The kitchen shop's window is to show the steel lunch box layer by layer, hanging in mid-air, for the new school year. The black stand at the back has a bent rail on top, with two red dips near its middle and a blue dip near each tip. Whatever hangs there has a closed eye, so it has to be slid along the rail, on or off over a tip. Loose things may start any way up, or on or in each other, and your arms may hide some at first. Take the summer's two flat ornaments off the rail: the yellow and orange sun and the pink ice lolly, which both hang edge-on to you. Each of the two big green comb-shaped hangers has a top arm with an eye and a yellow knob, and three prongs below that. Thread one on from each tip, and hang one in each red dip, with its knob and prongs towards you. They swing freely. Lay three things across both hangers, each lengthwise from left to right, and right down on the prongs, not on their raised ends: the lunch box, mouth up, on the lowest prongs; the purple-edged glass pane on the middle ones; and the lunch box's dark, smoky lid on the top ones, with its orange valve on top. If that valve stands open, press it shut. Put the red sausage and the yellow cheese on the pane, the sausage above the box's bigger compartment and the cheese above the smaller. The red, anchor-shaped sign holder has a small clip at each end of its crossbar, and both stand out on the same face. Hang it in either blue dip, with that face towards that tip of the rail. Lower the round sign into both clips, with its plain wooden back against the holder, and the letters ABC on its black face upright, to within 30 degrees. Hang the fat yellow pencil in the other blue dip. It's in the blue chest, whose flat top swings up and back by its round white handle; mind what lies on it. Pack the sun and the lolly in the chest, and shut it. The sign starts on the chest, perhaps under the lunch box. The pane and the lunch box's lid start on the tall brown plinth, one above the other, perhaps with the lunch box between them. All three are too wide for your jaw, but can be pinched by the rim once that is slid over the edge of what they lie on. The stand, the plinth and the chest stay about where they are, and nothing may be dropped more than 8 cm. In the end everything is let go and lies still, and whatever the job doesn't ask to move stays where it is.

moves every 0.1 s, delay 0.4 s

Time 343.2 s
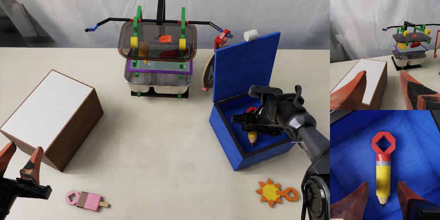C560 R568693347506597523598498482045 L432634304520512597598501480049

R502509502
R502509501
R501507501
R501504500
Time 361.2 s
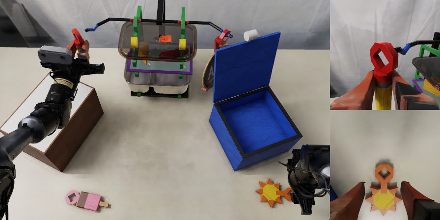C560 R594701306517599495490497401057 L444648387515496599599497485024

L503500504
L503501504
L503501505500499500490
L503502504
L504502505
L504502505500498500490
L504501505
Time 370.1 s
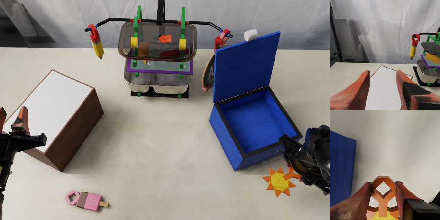C560 R591688315518598505549495413038 L420635324496510599600498505039

R483485518500479501490 L492503470498495501500
R480484522500477501490 L494503484498497501500
R477484524500475501490 L496501494
R476485525500474501490 L497500496
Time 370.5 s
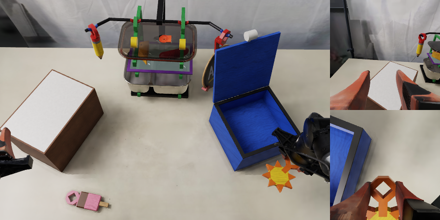C560 R587683321517598508567495426038 L415633307486510598599499514039

R475487524500473502490 L497499497
R474488525500473502490 L497499497
R473490525499473502490 L498499497
R472491525500473503490 L499499498
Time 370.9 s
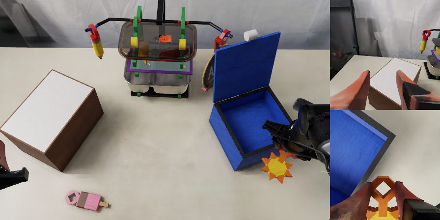C560 R582679327515598511581494442038 L414633304483511598599500517039

R472493525500473503490
R471495525500473503490
R471497525500474503490
R472499525500474503490
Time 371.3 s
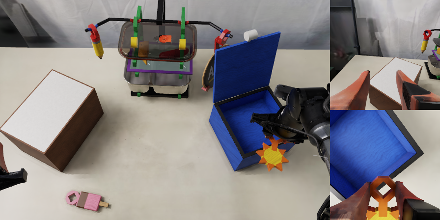C560 R575677335510599513594495467038 L414633303483511598598501517039

R473501525501473503490
R473502525501473503490
R475503527503473503490
R476504530505473502490
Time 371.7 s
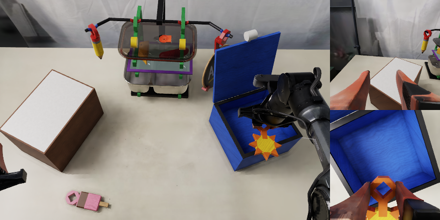C560 R567677343504599514600496496038 L413633303483511598598501517039

R483516519504481502490
R488526509502490501490
R492524502501496501490
R494525500
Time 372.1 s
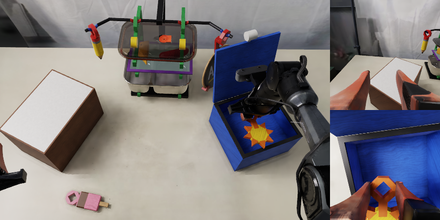C560 R561680351498599514597499524038 L413633303483511598598501517039

R494523501
R494521502503499502490
R494515502503499502490
R494511502503499502490
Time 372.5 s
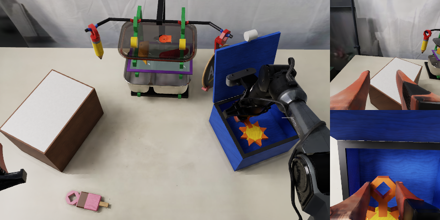C560 R558688353496599513594499535038 L413633303483511598598501517039

R494509502502498501490
R494508502
R494507501
R494506501
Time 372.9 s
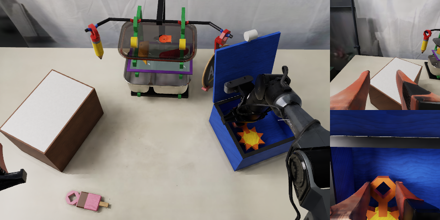C560 R559696353496599514594499534038 L413633303483511598598501517039

R494502501
R494500501
R496497502502500501514
R498495503503500501510
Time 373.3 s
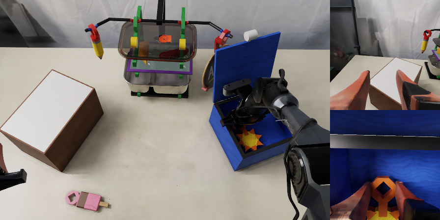C560 R558699353496599514594499535038 L413633303483511598598501517039

R499495504503500501506
R498495503
R498495502
R498495502
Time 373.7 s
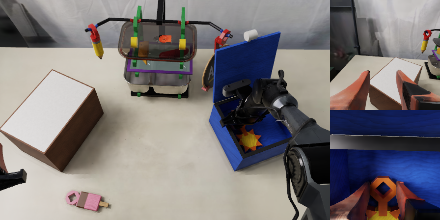C560 R558700354496599514594498535044 L413633303483511598598501517039

R498495502
R498495502
R498495502
R498496501
R499496501
R499497500
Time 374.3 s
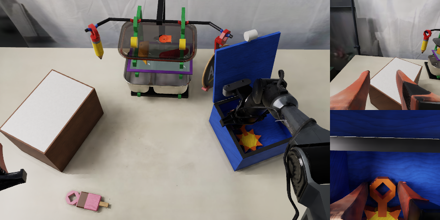C560 R558700354496599515594498535048 L413633303483511598598501517039

hold
hold
hold
hold
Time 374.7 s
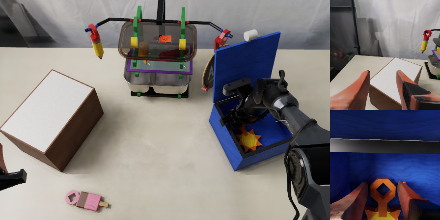C560 R558699355496599517594498535048 L413633303483511598598501517039

R502487499
R503475497
R504460493
R504451491
R492453487500497499509
R480458484499494499509
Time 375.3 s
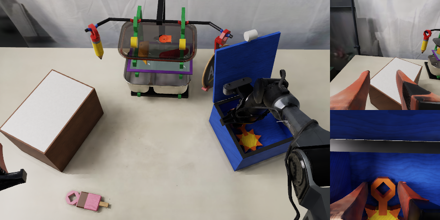C560 R558696355495598518594498535048 L413633303483511598598501517039

R468475483498491499506
R460488483497489499500
R458496484497489499500
R472498489498492499500
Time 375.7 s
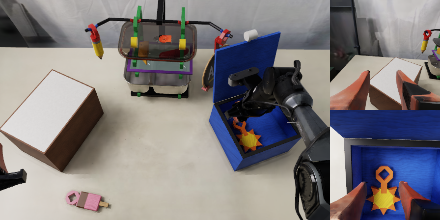C560 R557681351494598518593499537055 L413633303483511598598501517039

R472500490498492499500
R469502490498492499500
R461504487497490500500
R469503490497492500500
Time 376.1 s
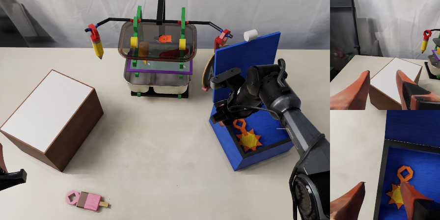C560 R545678346492599515588499547057 L413633303483511598598501517039

R470507490497493500500
R467510489496492499500
R460513486496491499500
R469510489497493500500
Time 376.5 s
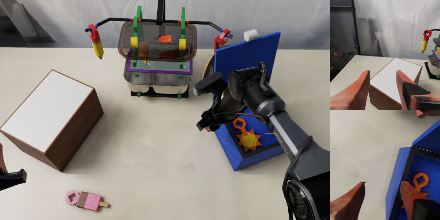C560 R535678343491599514583500556057 L413633303483511598598501517039

R469510489497493500500
R466511489497493500500
R460513487497491500500
R468510490498494500500
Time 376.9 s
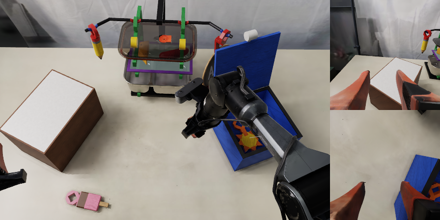C560 R523681338490599510576501565057 L413633303483511598598501517039

R468510489499494501500
R466510489499493501500
R459512487499492501500
R468510490499494500500
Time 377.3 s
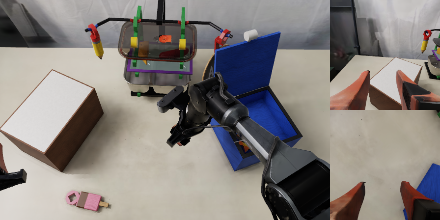C560 R513683333489599507569503572057 L413633303483511598598501517039

R468510488499494501500
R466511487499494501500
R460512485500492501500
R469510488500494501500
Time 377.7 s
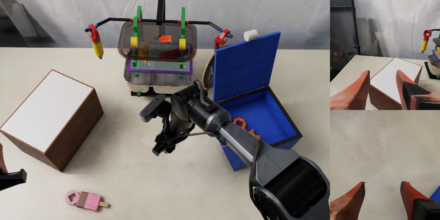C560 R504686330488599506564504577057 L413633303483511598598501517039

R468509487500494501500
R465510486500494502500
R459511484501493502500
R469509487500495502500
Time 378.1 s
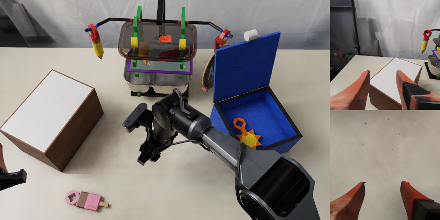C560 R494688325486599504557504582057 L413633303483511598598501517039

R468509486501495502500
R466509485501494502500
R460510483502493503500
R469509487501495502500
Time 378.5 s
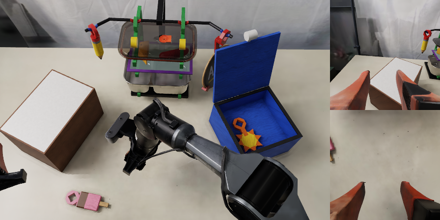C560 R484691320484599504550505586057 L413633303483511598598501517039

R468508486502495503500
R465508485502494503500
R460509482503493504500
R469508486502495503500
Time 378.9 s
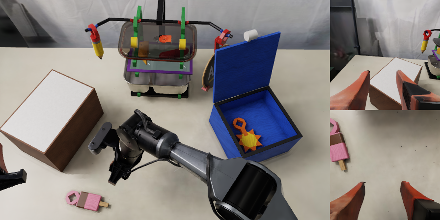C560 R474693315481598504544505590057 L413633303483511598598501517039

R469508485502495503500
R466508484503494504500
R462508483504493504500
R470507486503495503500
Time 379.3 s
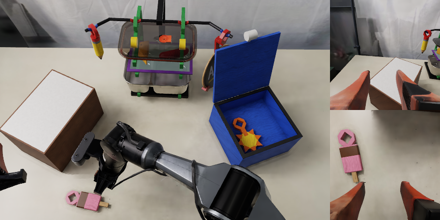C560 R462695309476597505536504593057 L413633303483511598598501517039

R474508487503495503500
R478508489504496502500
R480508492504496502500
R482507492503497502500
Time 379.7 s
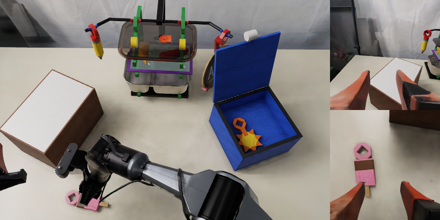C560 R453696304471596506530503595057 L413633303483511598598501517039

R485507493503497502500
R487506495502498501500
R488506496502498501500
R489505496502498501500
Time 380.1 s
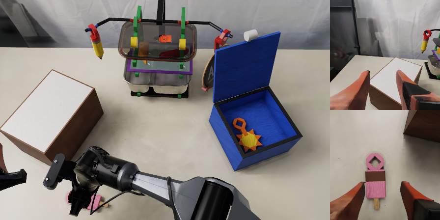C560 R446698300468595507525502597057 L413633303483511598598501517039

R490505495502498501500
R490505495502498501500
R492505497
R494504498
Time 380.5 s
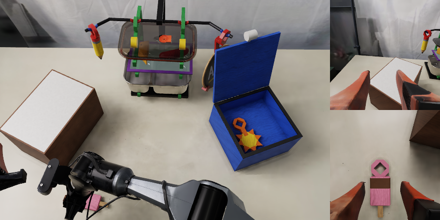C560 R443699298466594507523501597057 L413633303483511598598501517039

R496504500
R497504500
R497504500
R497504500
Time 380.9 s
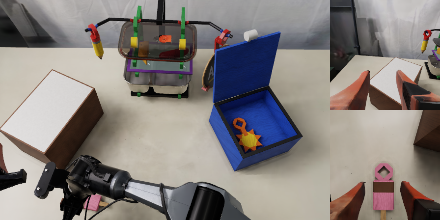C560 R441700297465593507521500598057 L413633303483511598598501517039

R498503500
R498501500
hold
hold
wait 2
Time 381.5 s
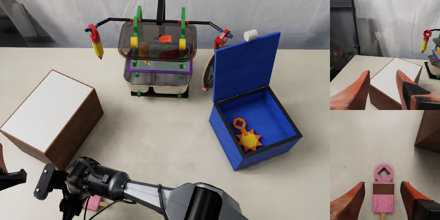C560 R440701297465593508521499598057 L413633303483511598598501517039

hold
R497510500
R493518501
R493517501
R494517501
R494514501
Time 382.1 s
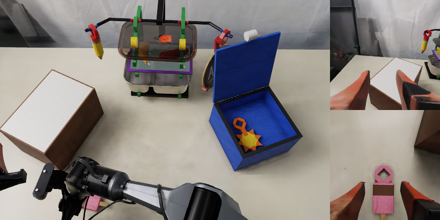C560 R440701297465593508521499598057 L413633303483511598598501517039

R493512502
R494511502
R496507501
R496506501
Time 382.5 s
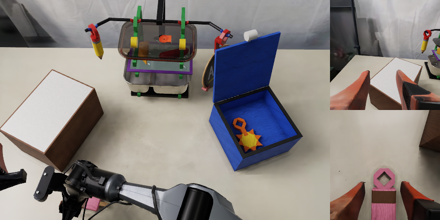C560 R438707297466594508521499598057 L413633303483511598598501517039

R496506501
R495507501
R495507501
R496505501
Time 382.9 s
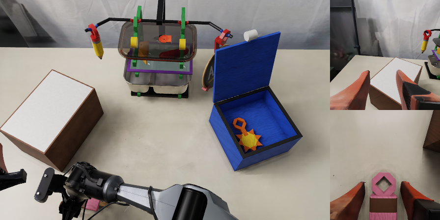C560 R437711297466594508521499598057 L413633303483511598598501517039

R498502501
hold
R500501500501500500468
R501501499501500500468
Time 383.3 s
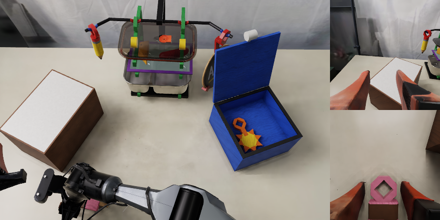C560 R436713298466594508521499598057 L413633303483511598598501517039

R502502500500500500482
R502502500500500500488
R502502500500500500488
R502502500500500500488
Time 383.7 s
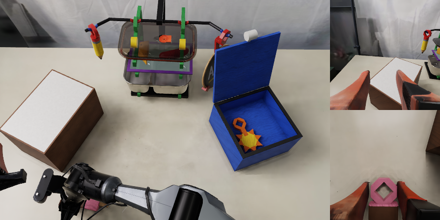C560 R435713298465593508521499598041 L413633303483511598598501517039

R502502500
R502502500
R502502500
R502502500
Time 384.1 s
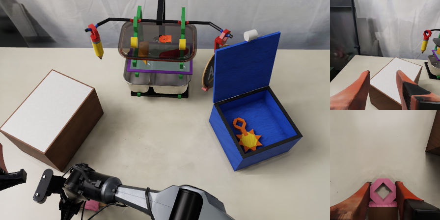C560 R435713298465593509521499598038 L413633303483511598598501517039

R502502500
R502502499
R502502499
R501502500
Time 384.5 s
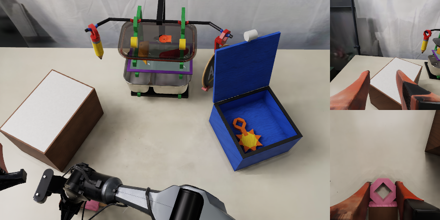C560 R435713298464593509521498598038 L413633303483511598598501517039

R501502499
R501502500
R501501500
hold
R501501500
hold
R502484501
R503467503500501500490
R510461507498503499490
R514456511497504500490
R520458518496505501490
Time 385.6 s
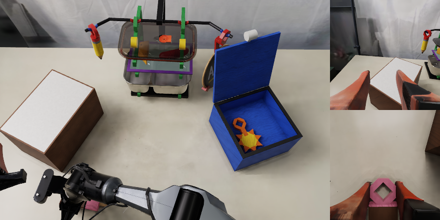C560 R435713298465593509521498598038 L413633303483511598598501517039

R526464522496505502490
R531470523496505501490
R521478516497503501490
R520478515498503502490
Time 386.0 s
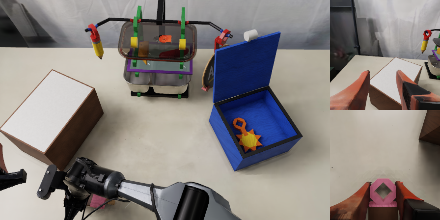C560 R441708299472596506522501597038 L413633303483511598598501517039

R523477516499502502490
R530475520499502502490
R520477516500502503490
R520477517500502503490
